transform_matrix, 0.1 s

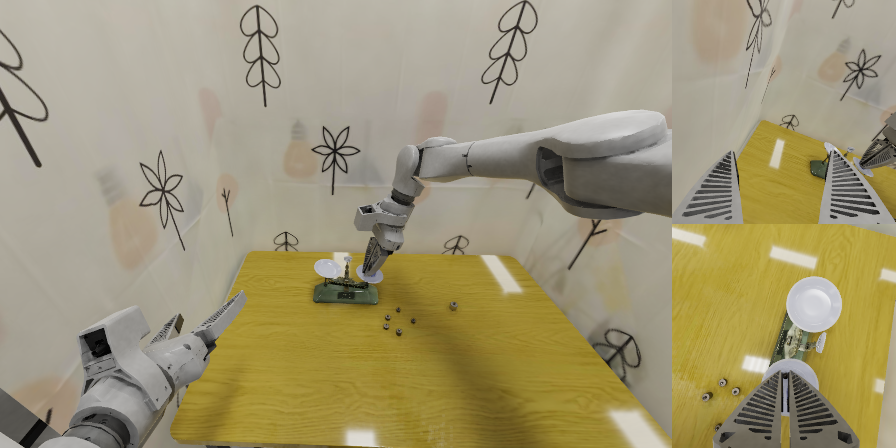R 468 -68 106, -2 28 -96, 97 24 5, 7. L 222 257 241, 94 0 -34, 12 -94 33, 119. Base. Camera -117 25 643, 84 0 -54, 0 -100 0
right matrix: -0.245 0.969 -0.018 0.468 0.930 0.240 0.279 -0.068 0.275 0.052 -0.960 0.106; gripper: 0.007
left matrix: 0.318 0.118 0.941 0.222 0.350 -0.937 0.000 0.257 0.881 0.329 -0.339 0.241; gripper: 0.119
base: 0.000 0.000 0.000

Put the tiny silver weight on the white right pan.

right matrix: -0.247 0.969 -0.014 0.472 0.929 0.241 0.280 -0.066 0.275 0.056 -0.960 0.108; gripper: 0.004
